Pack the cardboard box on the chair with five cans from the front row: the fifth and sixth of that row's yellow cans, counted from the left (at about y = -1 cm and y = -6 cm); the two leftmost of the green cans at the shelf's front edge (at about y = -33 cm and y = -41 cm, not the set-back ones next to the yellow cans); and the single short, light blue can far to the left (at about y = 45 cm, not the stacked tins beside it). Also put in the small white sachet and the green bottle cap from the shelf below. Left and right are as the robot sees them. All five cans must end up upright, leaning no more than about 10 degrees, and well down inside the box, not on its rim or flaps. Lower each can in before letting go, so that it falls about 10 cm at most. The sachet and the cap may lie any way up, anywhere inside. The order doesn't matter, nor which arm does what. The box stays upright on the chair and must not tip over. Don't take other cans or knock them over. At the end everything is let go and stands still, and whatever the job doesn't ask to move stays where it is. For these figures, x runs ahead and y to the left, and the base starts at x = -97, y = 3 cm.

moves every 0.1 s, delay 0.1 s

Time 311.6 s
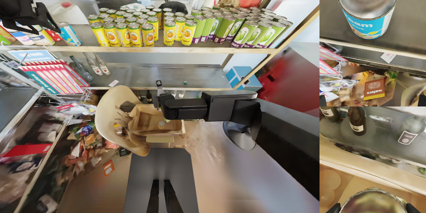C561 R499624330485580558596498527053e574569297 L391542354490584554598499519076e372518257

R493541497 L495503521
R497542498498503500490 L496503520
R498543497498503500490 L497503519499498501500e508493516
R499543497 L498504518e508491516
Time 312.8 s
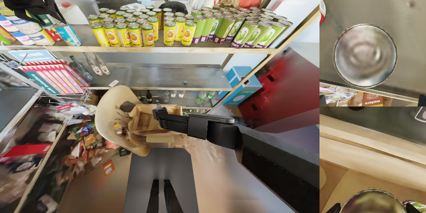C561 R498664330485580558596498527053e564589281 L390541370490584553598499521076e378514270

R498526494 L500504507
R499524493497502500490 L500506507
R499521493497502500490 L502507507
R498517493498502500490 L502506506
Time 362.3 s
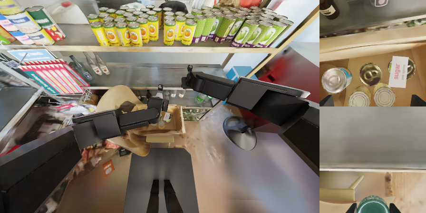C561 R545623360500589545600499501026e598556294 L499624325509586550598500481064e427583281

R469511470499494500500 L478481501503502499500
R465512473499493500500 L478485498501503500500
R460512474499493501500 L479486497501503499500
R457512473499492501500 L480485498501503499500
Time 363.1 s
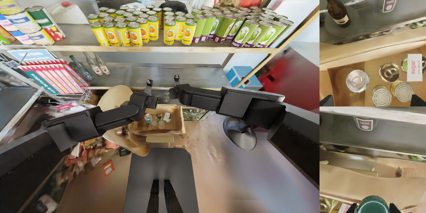C561 R525629345496589546599498512026e589564294 L485615325514584552596500473064e410577276

R461512473499493501500 L484489496
R463512474499494500500 L485489496500502499500
R463512474499494500500 L485489497500503499500
R461514474499493501500 L484490497
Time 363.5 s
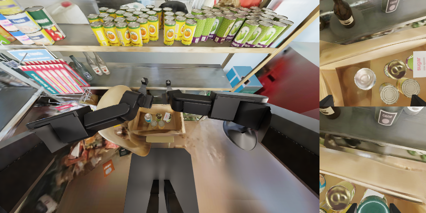C561 R513632338493588546598498519026e581568295 L479612324516584553595500470064e403574274

R466520476499494501500 L486491496501502500500
R472526479499495500500 L488491496
R482534483499497499500 L486492496500501499500
R487538487 L488491497500502499500
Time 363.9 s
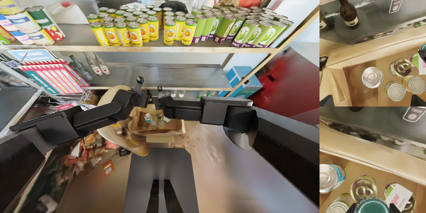C561 R501638331487588546596500526026e573573293 L474609324517583553595501468064e398571271

R494542490 L489492497
R497542494 L489492497
R499540496 L490493497500501500500
R500538496 L491493497
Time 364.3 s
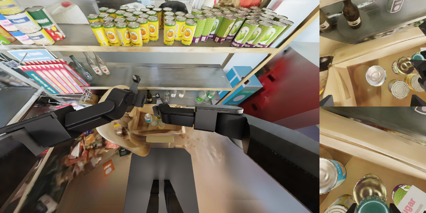C561 R499652329487588546596499529026e569580289 L471607324519583553594500466064e394568269

R498525496 L494495497500501500500e493497492
R498522495 L495495497e494498492
R496520496 L495495497
R497521494 L494494498501501500500
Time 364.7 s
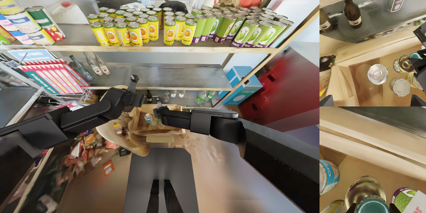C561 R499661330488587547596498529026e566583286 L469606323519583553594500466064e392568267

R497520492 L494494498
R497516494 L494495497
R495513494 L496496497
R495510494 L497497497
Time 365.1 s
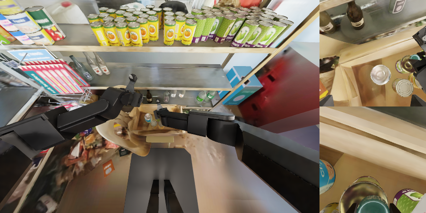C561 R500667330488588547596497529026e564585284 L468605324519582554594501465064e391567266

R495509494 L497497497
R495510494 L497497497
R495511493 L497496497
R495512492 L496496497500501499500
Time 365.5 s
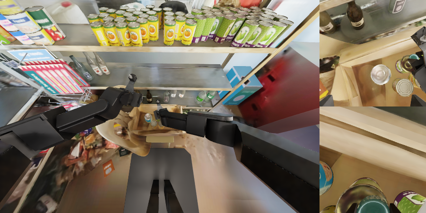C561 R500670330488588547596497528026e562586284 L467605323519582553594501465064e391567266

R495509492 L497497499
R495506493 L497498498
R494503494 L499498498
R494503493 L499498498
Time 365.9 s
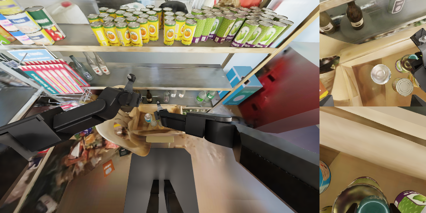C561 R500672330489588547596497528026e561586283 L467605323520582554593500464064e390566265

R493502493 L499498498
R493502493 L499498499
R495502494
R499501497
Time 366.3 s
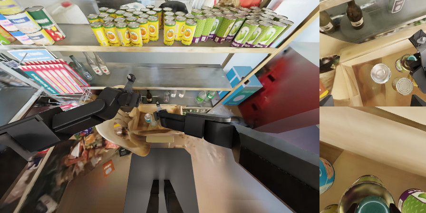C561 R499672329488588546596498528026e560587283 L466605323520582553593500464064e389566265

hold
hold
hold
R500499500500500500522
R500499500500500500522
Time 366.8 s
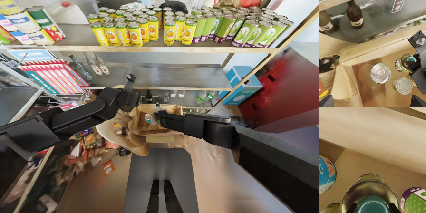C561 R499672328488588545596499528030e560587283 L466605323521582553593500464064e389566265

R500499500500500500515
hold
hold
hold
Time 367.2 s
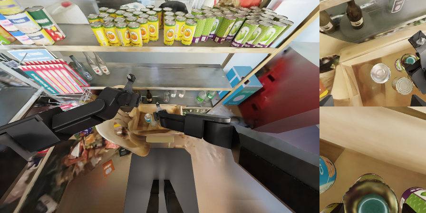C561 R499672328488588545596499528048e561587283 L466605323521582553593500464064e389566265

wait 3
R500483500
R500468500
R492446501502497502500
R498434509503497501500
R499430508505496501500
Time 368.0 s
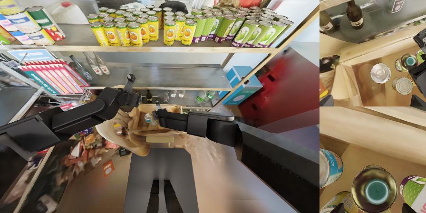C561 R498661326490590543597499524048e564584285 L466605323521582553593500464064e389566265

R499431503506495502500
R503435496506495503500
R511436496507496502500
R517438494508496502500
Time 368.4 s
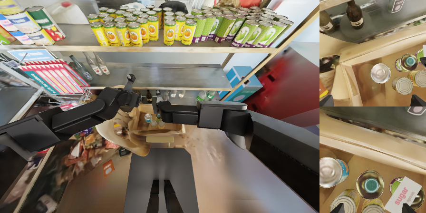C561 R500637327488588547597500525048e573575292 L466605323521582553593500464064e389566265

R519439492510496503500
R523442488510496503500
R526445486510496503500
R522454489509497502500e526480501
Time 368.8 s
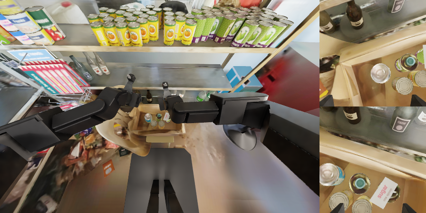C561 R509616324486581556597500525048e583566296 L466605323521582553593500464064e389566265

R517463490507497502500e520485500
R508482492503497501500
R505491496
R503496500
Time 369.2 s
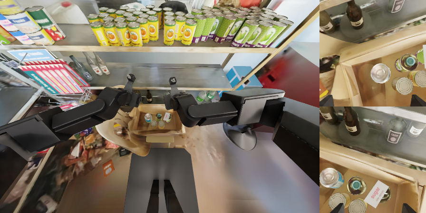C561 R514605322482577562596501527048e589561296 L466605323521582553593500464064e389566265

R503497500
R503497500
R503496501
R502497501
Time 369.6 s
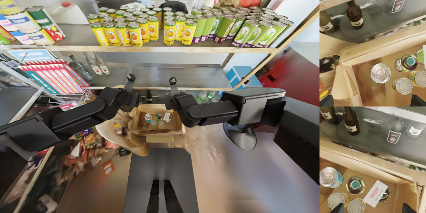C561 R514605321482576562596500528048e589561296 L466605323521582553593500464064e389566265

R501498500
hold
hold
hold
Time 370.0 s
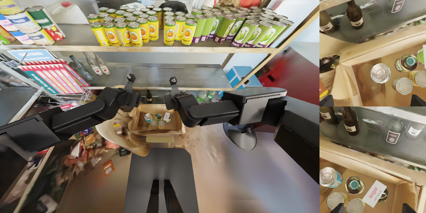C561 R515604321482576562596500528048e590560296 L466605323521582553593500464064e389566265

hold
hold
hold
hold
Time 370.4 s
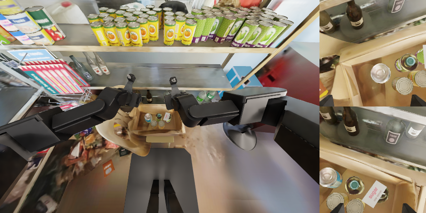C561 R515604321482576562596499528048e590560296 L466605323521582553593500464064e389566265

hold
hold
hold
hold
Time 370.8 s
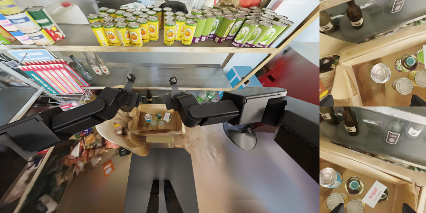C561 R515604321482576562596499528048e590560296 L466605323521582553593500464064e389566265

hold
hold
hold
hold
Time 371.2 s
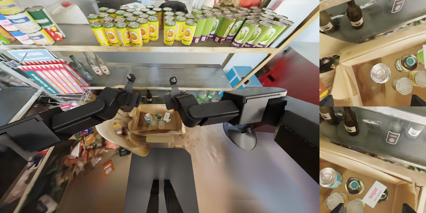C561 R515604321482576562596499528048e590560296 L466605323521582553593500464064e389566265

done
